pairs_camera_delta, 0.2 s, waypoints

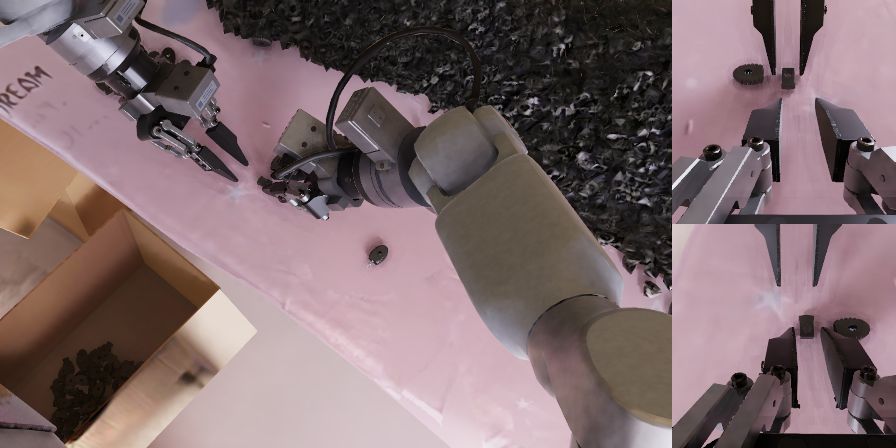R -70 -45 1105, -63 3 77, 45 -79 40, 19. L -112 -64 1100, 63 60 49, -45 80 -41, 23. Camera 973, 0 -46 -89

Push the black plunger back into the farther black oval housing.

R: position x=+0 y=+4 z=+2 rotation rx=+0.0 ry=+0.0 rz=+0.0 grip=+3 | L: position x=+0 y=-1 z=+0 rotation rx=+0.1 ry=+0.0 rz=-0.2 grip=-1
